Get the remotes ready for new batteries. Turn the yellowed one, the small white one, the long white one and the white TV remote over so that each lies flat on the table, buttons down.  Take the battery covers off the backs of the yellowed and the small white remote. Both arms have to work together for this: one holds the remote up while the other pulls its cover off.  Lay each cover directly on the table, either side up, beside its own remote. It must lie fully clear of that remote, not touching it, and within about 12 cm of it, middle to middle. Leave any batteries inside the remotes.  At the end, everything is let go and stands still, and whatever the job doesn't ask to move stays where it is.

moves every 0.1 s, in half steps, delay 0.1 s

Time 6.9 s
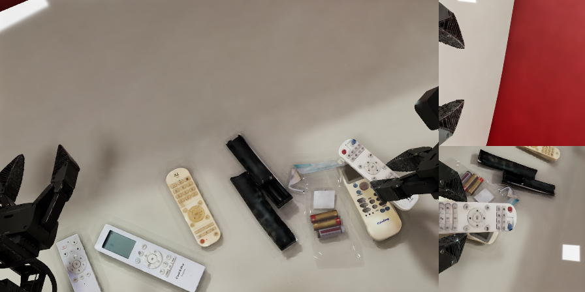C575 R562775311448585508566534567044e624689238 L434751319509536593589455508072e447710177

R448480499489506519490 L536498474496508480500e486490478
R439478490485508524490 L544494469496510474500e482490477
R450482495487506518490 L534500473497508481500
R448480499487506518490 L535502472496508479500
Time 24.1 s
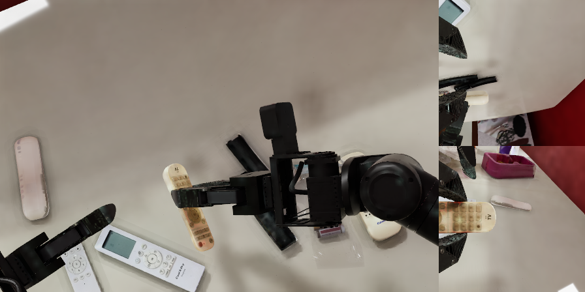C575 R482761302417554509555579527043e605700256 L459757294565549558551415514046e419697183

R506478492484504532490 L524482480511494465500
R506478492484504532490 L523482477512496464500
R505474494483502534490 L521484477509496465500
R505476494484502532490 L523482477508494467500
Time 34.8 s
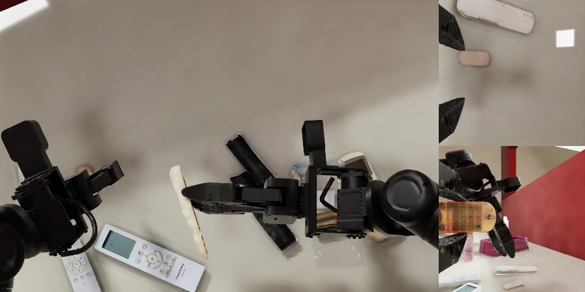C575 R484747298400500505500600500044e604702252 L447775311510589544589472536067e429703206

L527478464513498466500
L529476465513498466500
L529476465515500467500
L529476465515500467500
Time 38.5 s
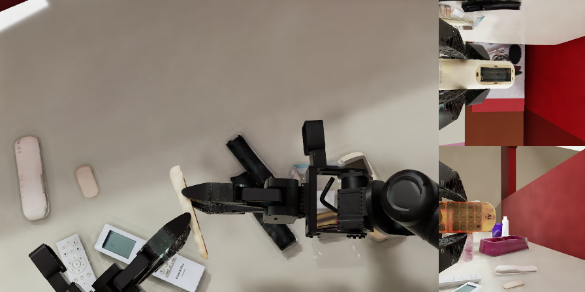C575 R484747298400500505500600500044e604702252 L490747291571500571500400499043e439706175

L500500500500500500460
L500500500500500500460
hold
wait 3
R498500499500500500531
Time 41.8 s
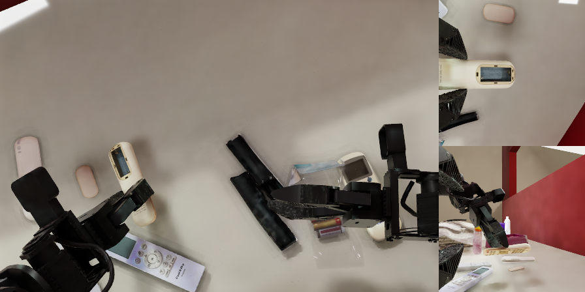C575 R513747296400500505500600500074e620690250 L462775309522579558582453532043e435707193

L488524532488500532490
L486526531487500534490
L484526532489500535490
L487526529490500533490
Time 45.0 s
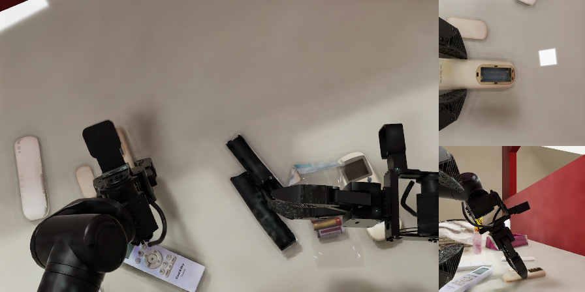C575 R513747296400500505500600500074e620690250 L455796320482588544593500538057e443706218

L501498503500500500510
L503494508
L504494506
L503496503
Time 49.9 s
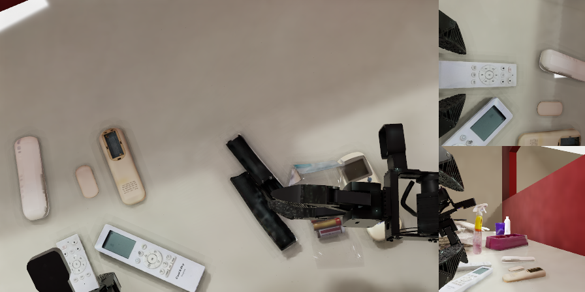C575 R513747296400500505500600500074e620690250 L441790269482590539591500542057e425698172

L499514502
L501516503
L501516503
L501516503
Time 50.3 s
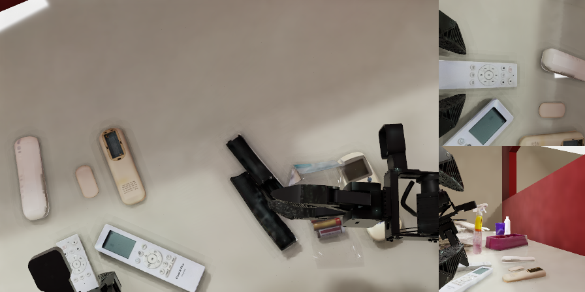C575 R513747296400500505500600500074e620690250 L441793270482590539591500542057e425699173

L500510500
hold
hold
hold
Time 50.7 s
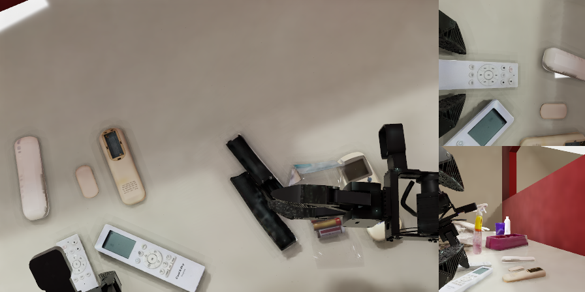C575 R513747296400500505500600500074e620690250 L441794270482590539591500543057e426699173

R500500500500500500472 L503502499498500499460
R500500500500500500472 L503500499498500499460
R500500500500500500478 L500500500500500500460
R500500500500500500491 L500500500500500500461
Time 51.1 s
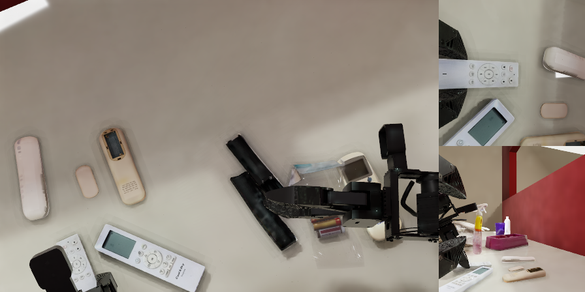C575 R513747296400500505500600500048e620690250 L441794270482591539591500543040e426699174

L501500498500500500461
L501502498500500500460
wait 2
R495500498 L500470500
R488500497 L502440501
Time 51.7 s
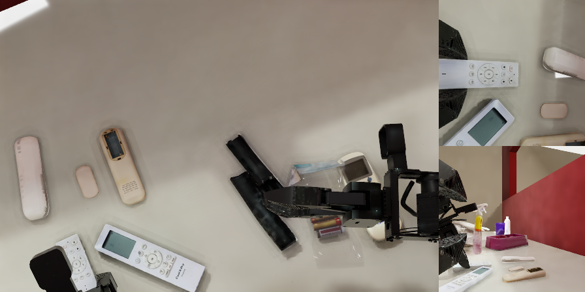C575 R513747296400500505500600500046e620691251 L442793269483591538590500543040e425699173

R486498496500498500500 L497434507503502499490
R485496495500496500500 L511440516509502484490
R482498496 L523442521514500473490
R478498495499496502500 L525452527516500470490
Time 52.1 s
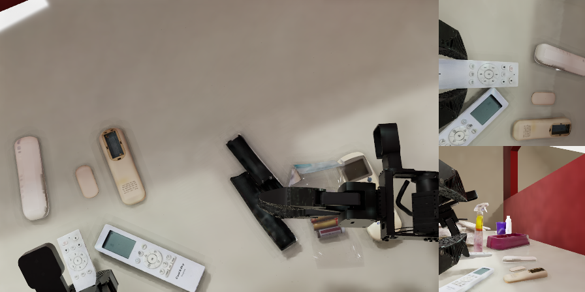C575 R511747296400501504501600500046e619691251 L446780272493590543590487541040e421695171

R479498493499494502500 L526464525515500467490
R480500496 L524468524515500467490
R480500496502496501500 L524470526516498468490
R481500494 L524472524516498468490
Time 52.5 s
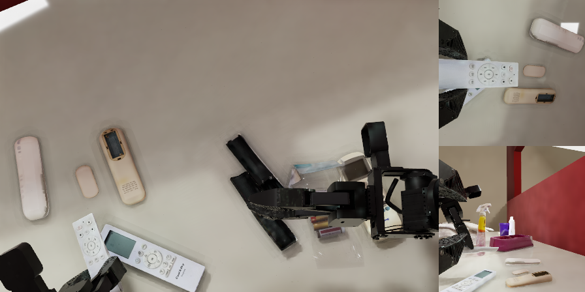C575 R507747294400500500500600500046e617693252 L453773277516583553584460538040e418691168

R481498498500496500500 L525474522515500467490
R480500496 L524472524515500467490
R479500497 L524472524515498467490
R480500496500498500500 L524472524515498467490
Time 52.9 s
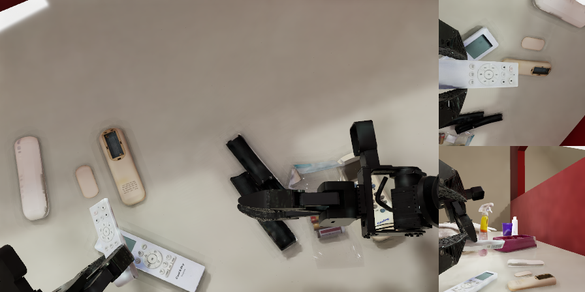C575 R503747294400500498500600500046e615694253 L461767282537570561570436531040e418691166

R480500496 L526472525515500465490
R479500497500498500500 L526472525515500465490
R480500496 L525472527515500467490
R479500497 L530472526515500467490
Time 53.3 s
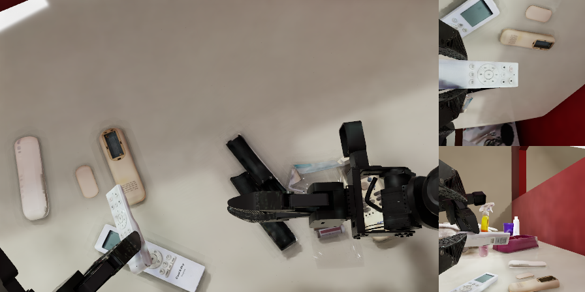C575 R499747293400500497500600500046e613696254 L467761287553551568551417522040e420693167

R479500497500498500500 L532472527515500465490e526528516
R479500497 L532472525514500464490
R480500500 L527470527515498467490
R487500499 L514482517508498482490
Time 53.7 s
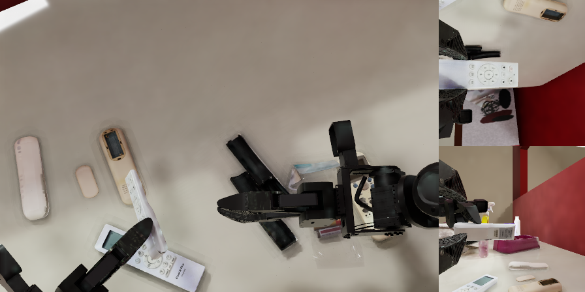C575 R496747293400500496500600500046e611697254 L474754292563528573528405512040e424697171

R489500500 L518488514507500484490
R487502499 L519480517510502478490
R487500499 L521484516510502478490
R492500499 L510490511506500487490
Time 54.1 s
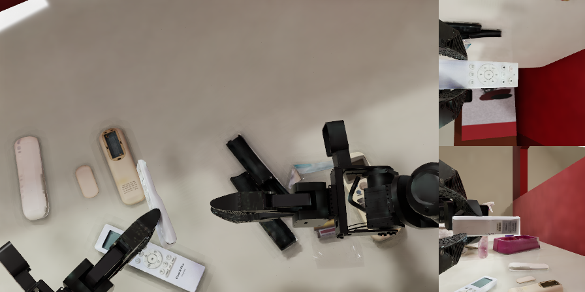C575 R493747293400500496500600500046e610698254 L478751294566514574514401506040e427700174

R494500499 L509492509504500491490
R494500499 L509488509505500489490
R494500499 L511490509505500489490
R494502499 L511490509505500489490
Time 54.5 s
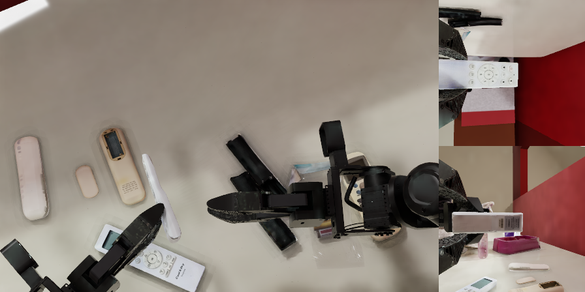C575 R493747293400500496500600500046e609698254 L480749296567507574507400503040e429702177

R492502499 L511490509505500489490
R492502499 L511490509505500489490
R494500499 L508492508503500493490
L503496503
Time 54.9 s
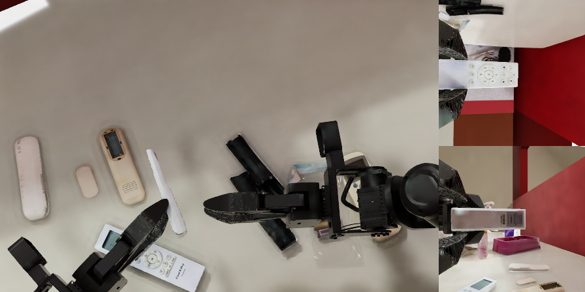C575 R491747293400500496500600500046e608699254 L482748297567501574500400501040e431704179

L501496503
hold
hold
R487502499500500500484
R478502499500500500484
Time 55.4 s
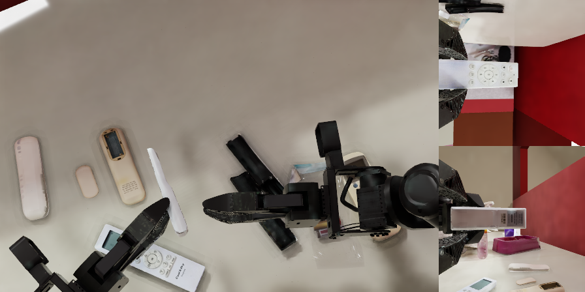C575 R490747293400500496500600500043e608699254 L482748297567500574500400500040e431704179

R478500501499500502488
R482500501500500500495
R487500501
R486500498
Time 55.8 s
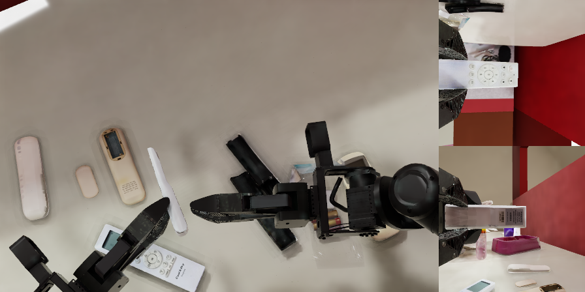C575 R487748293400501496501600500031e605700254 L482747297567500574500400500040e431704179

R485498495
R485500493
R491500496
R495498498
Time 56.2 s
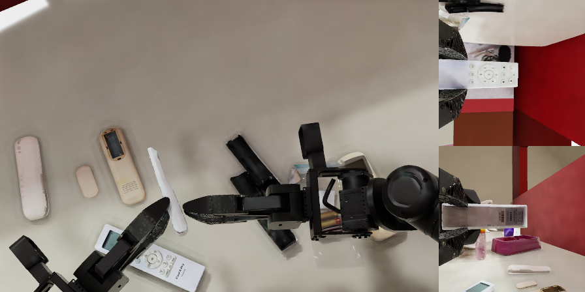C575 R485748293400500497501600500031e604701254 L482747297567500574500400500040e431704179

R495498496
R497498497
R497498497
R497498497
R497498497
R497498497
R497498497
R497498497
R497500497
R497500497
R497498497
R499498497
R499498497499498502492
R499500497499498502492
R497500497500498500484
R498500495498500499484
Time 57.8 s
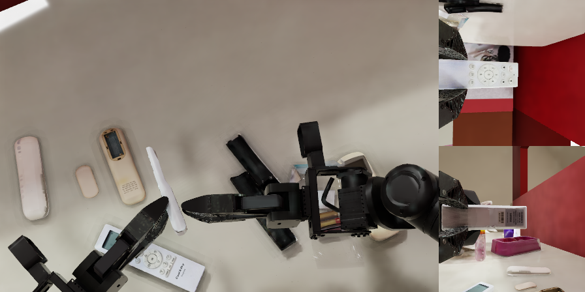C575 R484747293400500496500600500024e604701255 L481747298567500574500400500040e431704179

R498500495498500499485
R500500496499498502492 L505500498
R500500496499498502492 L505500498
R500500496500500500492 L503500497
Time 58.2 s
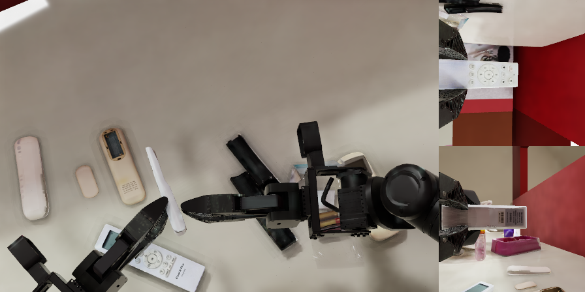C575 R484748293400500496500600500024e604701255 L481748297567500574500400500040e431704179

R500500496 L503500499
R500500496 L503498499
R500500496 L504498500
R500498496 L504498500
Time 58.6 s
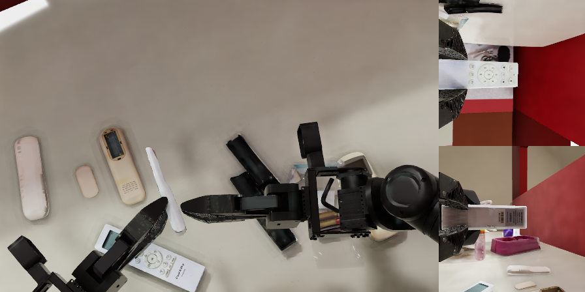C575 R484748293400500497500600500024e604701254 L481748297567500574500400500040e431704179

R500498496 L503498499
R500500496 L503498499
R500500496 L504498500
R500500496 L504498500
R500500496 L503498499
R500500496 L503498499
R500500496 L504498500
R500500496 L504498500
R516500503 L503498499
R533500510 L503498499
R555504524502498496490
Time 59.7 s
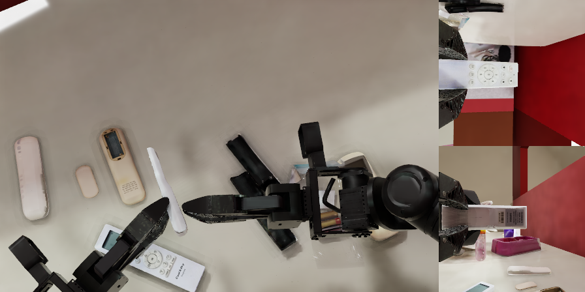C575 R486747292400500495500600499024e605700255 L483747297568500574499400500040e431704179

R567510541503500493490 L492502503
R572512550505502489490 L490502502
R547506536505502494490 L493502501
R540516542512500483490 L496502500
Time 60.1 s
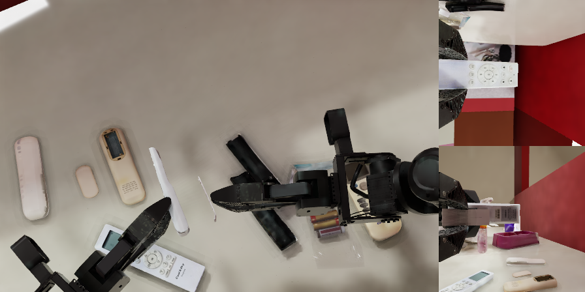C575 R497748298400505495504600502024e610696258 L482747297567500574500400500040e431704179

R542530554516498470490
R533514548513500480490
R527512547515500481490
R532526551518498471490
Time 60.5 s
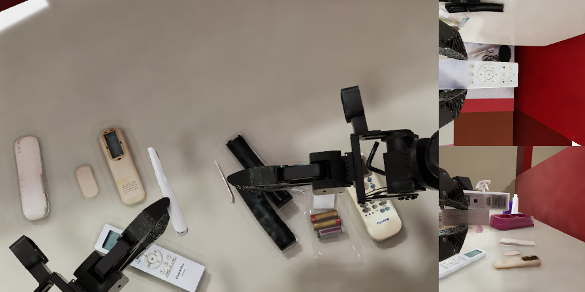C575 R503754305403523494522597510024e613692262 L482747297567500574500400500040e431704179

R539524565521498468490
R540524568522498466490
R539526565522498466490
R536522566521498468490
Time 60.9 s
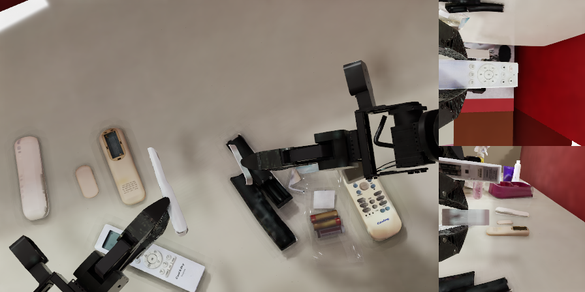C575 R510761316412547497545586524024e614689267 L482747297567500574500400500040e431704179

R537522565521498468490
R537524565521498468490e490494522
R536524562519498467490e486498522
R532520565521498468490
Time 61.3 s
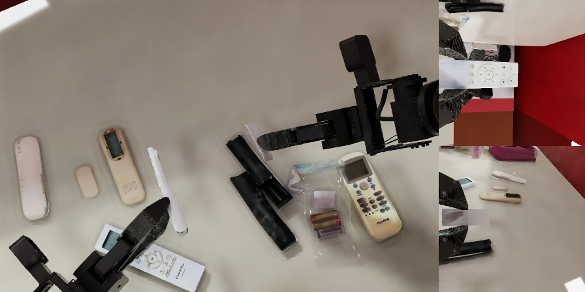C575 R518768327427568503564568536024e613687272 L482747297567500574500400500040e431704179

R533520567521498468490
R531522562519498467490
R531524562519498467490
R531524562521498468490
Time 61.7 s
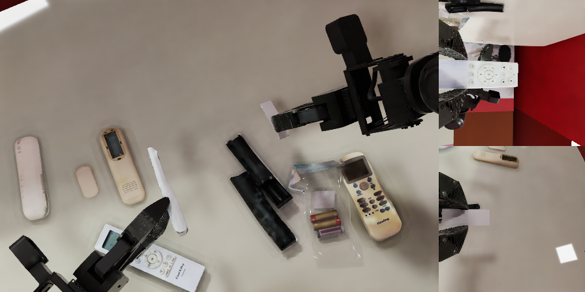C575 R525774338446583513578543546024e609687277 L482747297567500574500400500040e431704179

R533524563521498468490
R533524559518498469490
R532526560517498466490
R529526557516498468490
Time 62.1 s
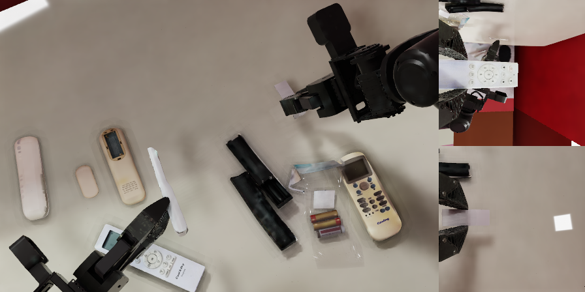C575 R533781350469592524584515552024e603687281 L482747297567500574500400500040e431704179

R514512537512498483490
R510520522506500492490
R515530520504500491490
R511532516503500493490
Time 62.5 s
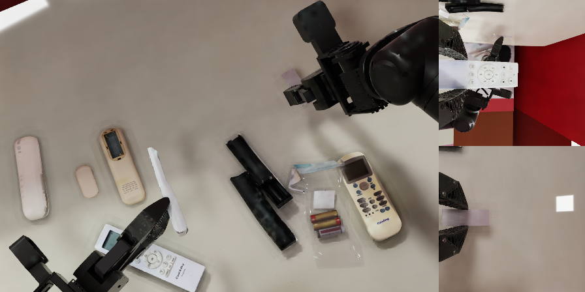C575 R535786355478593530584503553024e598688284 L482747297567500574500400500040e431704179

R508522517504500495490
R507518510
R506516505
R506516505
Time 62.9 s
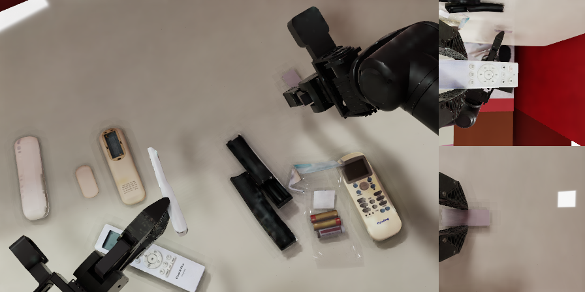C575 R535790356480593531584500554024e595689284 L482747297567500574500400500040e431704179

R506514505
R506514505
R506514507
R506510505
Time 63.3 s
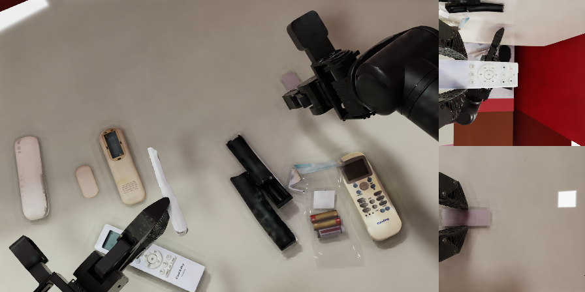C575 R535793356480593531584500554024e594690284 L482747297567500574500400500040e431704179

R505504504
R506500507
R506500505
R506500505
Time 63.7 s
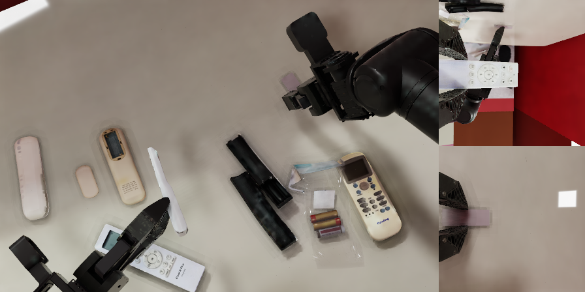C575 R535794356480593531584500554024e593690284 L482747297567500574500400500040e431704179

R506500505
R505500502
R505500502
hold
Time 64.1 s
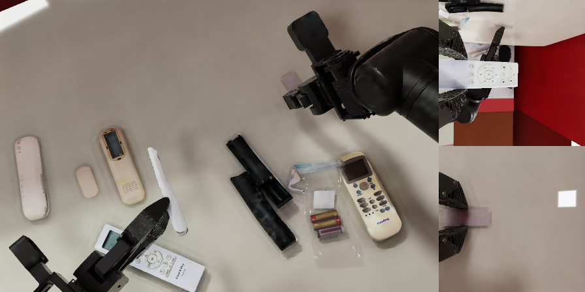C575 R536794357480593531584500554024e593690284 L482747297567500574500400500040e431704179

hold
R500500500500500500540
R500500500500500500540
R500500500500500500537
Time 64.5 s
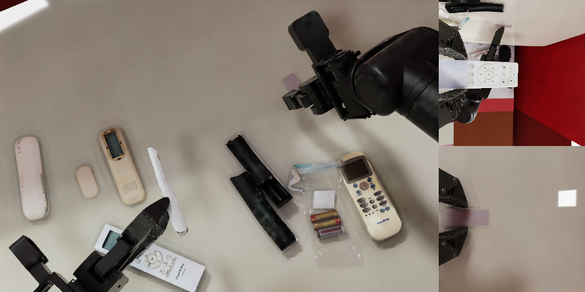C575 R536794357480593531584500554049e593690284 L482747297567500574500400500040e431704179

R500500500500500500519
R500500500500500500508
hold
hold
